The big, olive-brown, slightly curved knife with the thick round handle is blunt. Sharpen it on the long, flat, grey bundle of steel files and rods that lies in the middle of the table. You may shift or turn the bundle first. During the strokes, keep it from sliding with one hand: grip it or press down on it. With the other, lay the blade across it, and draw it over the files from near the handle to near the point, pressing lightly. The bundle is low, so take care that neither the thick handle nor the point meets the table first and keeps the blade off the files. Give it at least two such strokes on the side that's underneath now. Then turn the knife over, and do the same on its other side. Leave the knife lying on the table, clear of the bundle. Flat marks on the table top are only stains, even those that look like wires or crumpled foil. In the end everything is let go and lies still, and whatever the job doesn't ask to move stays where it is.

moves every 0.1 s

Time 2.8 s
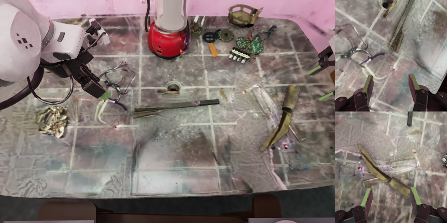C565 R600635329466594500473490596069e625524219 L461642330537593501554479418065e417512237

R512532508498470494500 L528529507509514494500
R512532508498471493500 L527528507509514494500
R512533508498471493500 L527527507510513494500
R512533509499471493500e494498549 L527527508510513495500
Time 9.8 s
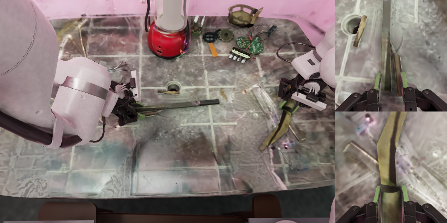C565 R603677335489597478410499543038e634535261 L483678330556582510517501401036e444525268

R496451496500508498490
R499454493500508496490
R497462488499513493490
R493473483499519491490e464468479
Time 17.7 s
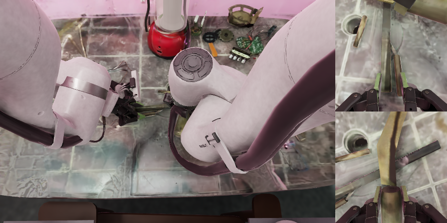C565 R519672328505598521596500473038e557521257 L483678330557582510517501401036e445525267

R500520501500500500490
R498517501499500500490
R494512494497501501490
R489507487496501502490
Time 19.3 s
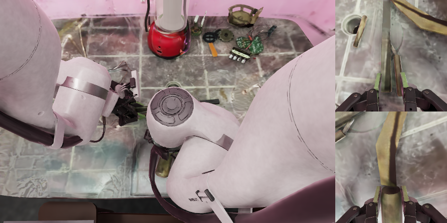C565 R505672298501599510596502474038e560518250 L483678330556582510517501401036e445525267

R518493533497502499490
R516497530497501499490
R515499535497501499490
R514502537497500499490
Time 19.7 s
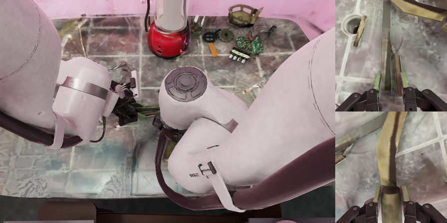C565 R511670308500600509596503472038e562517251 L483678330556582510517501401036e445525267

R515504542497500499490
R511506534497499499490
R511510536497499498490
R511513537496499498490
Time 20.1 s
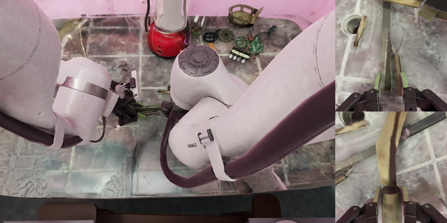C565 R516670318500600509596503472038e563518255 L483678330556582510517501401036e445525267

R512516542496500498490
R509515537496500499490
R504520525497500499490
R498524512497499499490
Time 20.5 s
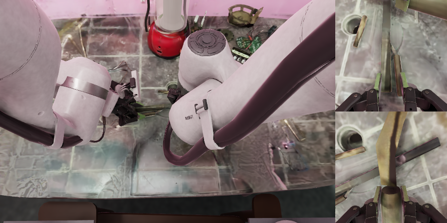C565 R521672327500600508596502471038e561521260 L483678330556582510517501401036e445525267

R493522502496499499490
R491519498496499500490
R488513492495499501490
R487508486494499502490
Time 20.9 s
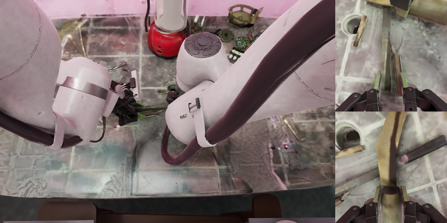C565 R519675326500600505596501472038e559522262 L483678330556582510517501401036e445525267

R484506475492500502490
R483504465491500502490
R482502457491500501490
R482500452492499501490
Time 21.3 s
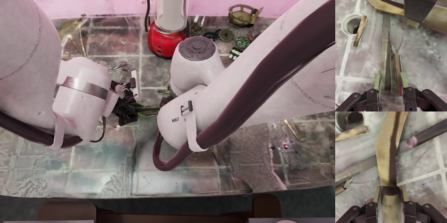C565 R514675319498600500596502472038e559522260 L483678330556582510517501401036e445525267

R483500448493499501490
R483500446493500501490
R482500444494501501490
R482499444494502500490
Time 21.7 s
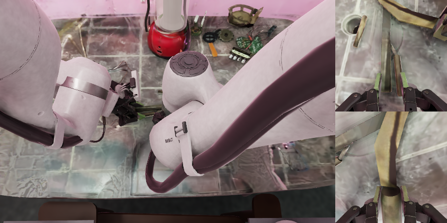C565 R509675306497600496597502474038e559520257 L483678330556582510517501401036e445525267

R487500458496502500490
R491494469497502500490
R494488478497503500490
R502488499497503500490
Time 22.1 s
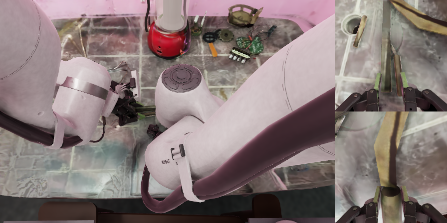C565 R506674298497600495597502474038e560519253 L483678330556582510517501401036e445525267

R509490516497503500490
R515493530496502500490
R513497528496501500490
R513499533496501500490
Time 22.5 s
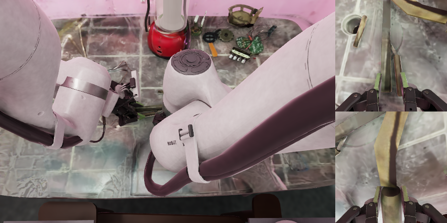C565 R510671305496600494596502472038e563518254 L483678330556582510517501401036e445525267

R511502535496500500490
R511505538496500500490
R508507532496500500490
R506510529495500500490
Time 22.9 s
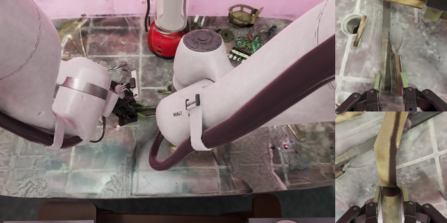C565 R515670315496600494596502472038e563519257 L483678330556582510517501401036e445525267

R504512525495500500490
R502512523495499500490
R502512521496499500490
R501512517496500500490
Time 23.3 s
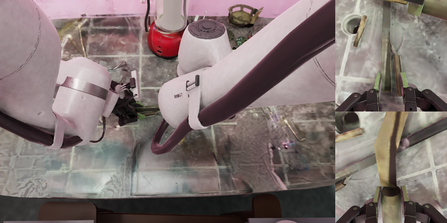C565 R518671322496600493596501472038e562520260 L483678330556582510517501401036e445525267

R500511514496500500490
R499510512496500501490
R499509511496500501490
R499509511496500501490
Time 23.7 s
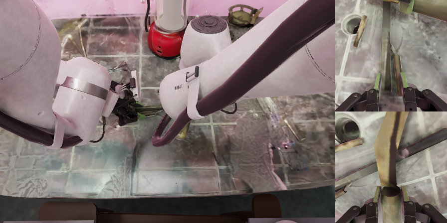C565 R519672325496600492596502472038e562522263 L483678330556582510517501401036e445525267

R499508510496500500490
R498508508496500500490
R497508506497500500490
R496507504497500500490
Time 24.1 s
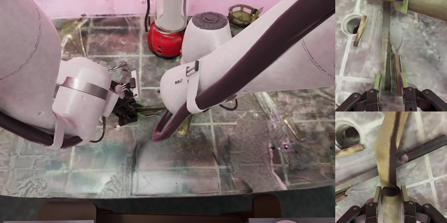C565 R520672327496600492596501472038e561522264 L483678330556582510517501401036e445525267

R496507502497500500490
R496507502497500500490
R497507501497500500490
R497506502
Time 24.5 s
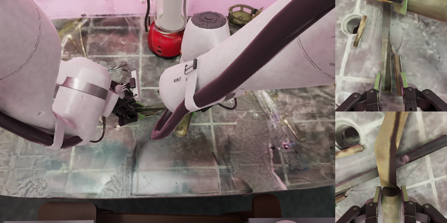C565 R519673327496599490596501472038e561523265 L483678330556582510517501401036e445525267

R497505501
R497503501
R498501499
R499499499
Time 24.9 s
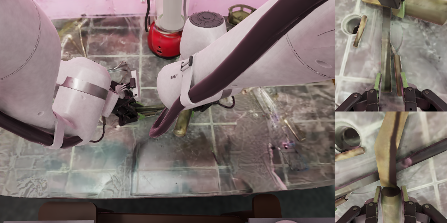C565 R519674328496599489596500472038e560524266 L483678330556582510517501401036e445525267

R500498498
R500498499
R501498499
R501498499
R501498499
R501498499
R501498499
R501498499
R501498499504500500490
R502498500508499499490
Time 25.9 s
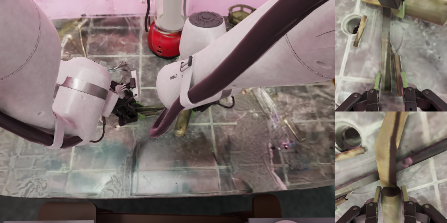C565 R518674328496599490596501472038e559524266 L483678330556582510517501401036e445525267

R503504499507499499490
R503511499506500499490
R503512498504500500490
R502511499502501500490
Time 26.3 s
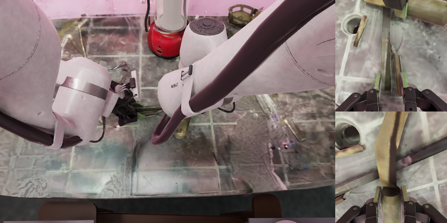C565 R519675327496600492596501473038e559523265 L483678330556582510517501401036e445525267

R497509492499501501490
R493507485497501501490
R488505473495500502490
R486504463493500502490
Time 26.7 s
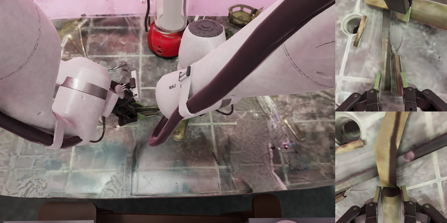C565 R517675324495599491596502472038e559523264 L483678330556582510517501401036e445525267

R485502455492499502490
R486501452492499502490
R486501450493499502490
R486501449495500501490
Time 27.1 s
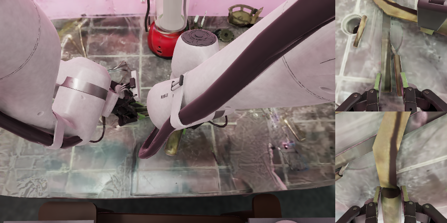C565 R511675312493598484596503472038e559522262 L483678330556582510517501401036e445525267

R485500448496500501490
R485500447496500501490
R490500462
R494494473
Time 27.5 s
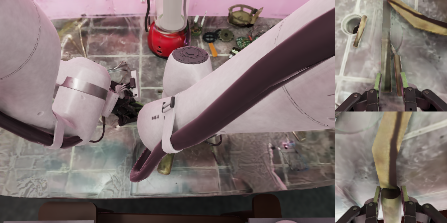C565 R506675298492597479597503474038e559521258 L483678330556582510517501401036e445525267

R497489483
R505488503
R511489520
R518492535
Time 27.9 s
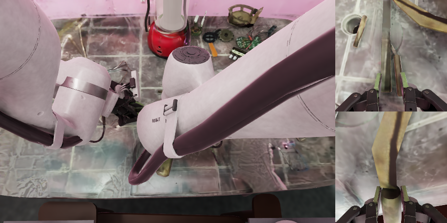C565 R506672299491597479596503473038e561519256 L483678330556582510517501401036e445525267

R517496532501501498490
R519499538
R518502540
R518504543
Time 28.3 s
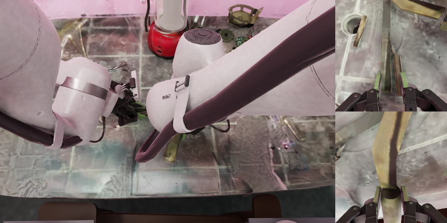C565 R511670308491598480596504471038e562519258 L483678330556582510517501401036e445525267

R515506537
R514510535
R512512531
R511512528
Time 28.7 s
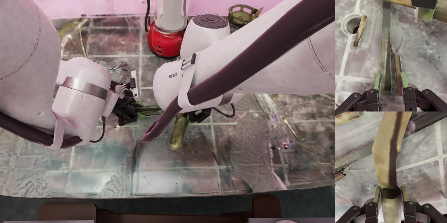C565 R515670317490598480596504471038e562521261 L483678330556582510517501401036e445525267

R510512526
R509511523
R508510520
R508510518
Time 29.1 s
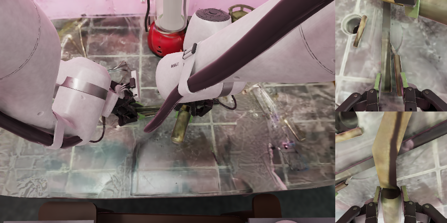C565 R517671322490598480596504471038e562522264 L483678330556582510517501401036e445525267

R507509516
R507509516
R508509515
R507509513
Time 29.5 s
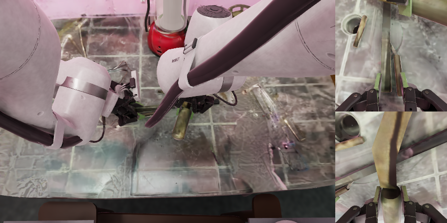C565 R518672325490598480596504471038e561523266 L483678330556582510517501401036e445525267

R506508511
R505508508
R504507507
R505507506
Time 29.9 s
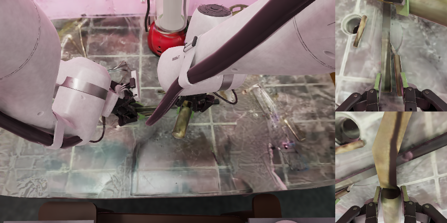C565 R518672326491598480596503472038e561524267 L483678330556582510517501401036e445525267

R505507506
R504506505
R502505504
R499502501
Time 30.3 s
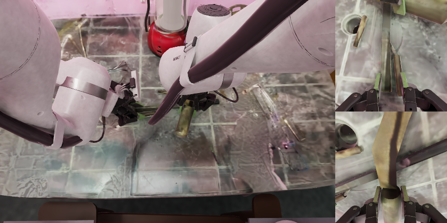C565 R520674327493598480596502473038e561525268 L483678330556582510517501401036e445525267

R498500500
R497499499
R498498498
R499498499
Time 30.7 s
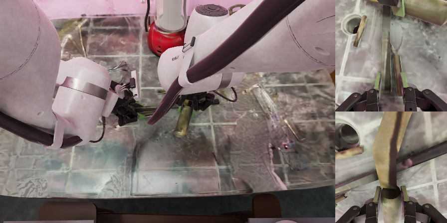C565 R519674328493598480596502473038e560525269 L483678330556582510517501401036e445525267

R500499499
hold
hold
hold
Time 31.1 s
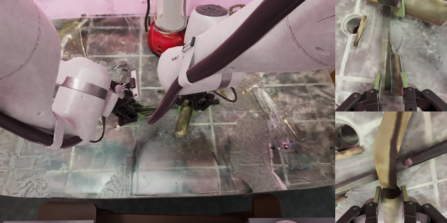C565 R519674327493598480596502473038e560525269 L483678330556582510517501401036e445525267

hold
R501505499
R501511498499500500490
R500512497498500501490
R499513496497500501490
R495509489496500502490
R491506482494500503490
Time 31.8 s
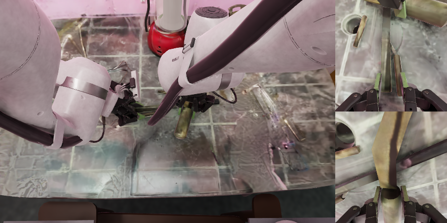C565 R519675326493597478596501472038e560526270 L483678330556582510517501401036e445525267

R486504471492500503490
R483503463491500504490
R482502457491499504490
R482500453492499504490
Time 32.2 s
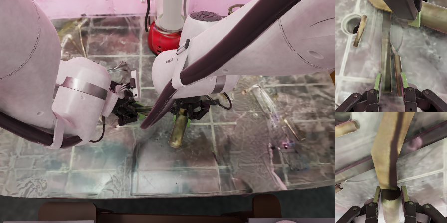C565 R514676318491595471596501472038e560525269 L483678330556582510517501401036e445525267

R483500449493500504490
R483499447494500503490
R483499445495500503490
R483498445496500502490
